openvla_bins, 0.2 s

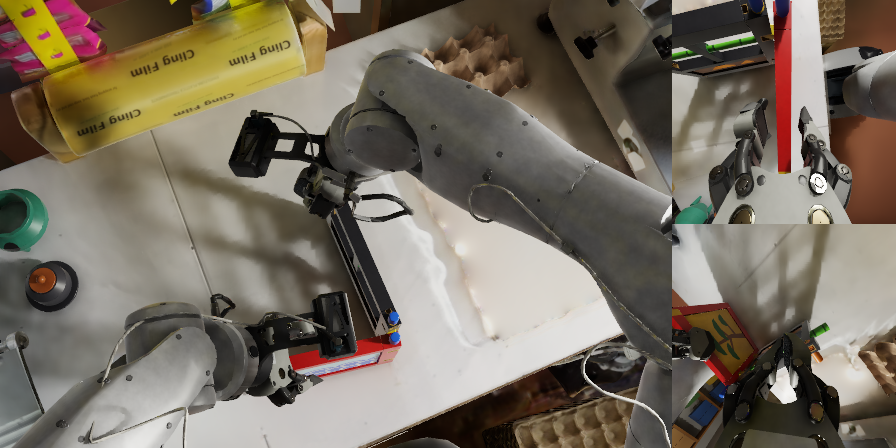R -31 -29 928, -36 34 87, 25 -86 44, 0. L -34 168 904, 51 15 85, 21 93 -29, 39. Camera 1063, 0 -30 -95

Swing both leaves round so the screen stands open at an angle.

130 137 125 133 129 119 0 128 128 128 128 128 128 85
